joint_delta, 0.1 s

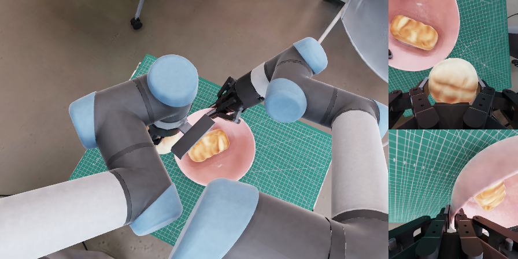R joints -175 -49 86 -101 -56 63, 563 76 90, -41 52 -74, -87 -46 16, 7. L joints -216 -89 122 -117 -85 68, 423 137 183, -3 14 -99, -97 25 7, 65. Camera 224 -47 951, 30 16 -94, 47 -88 0

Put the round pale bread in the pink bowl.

R500500500500500500494 L486574487412443570460
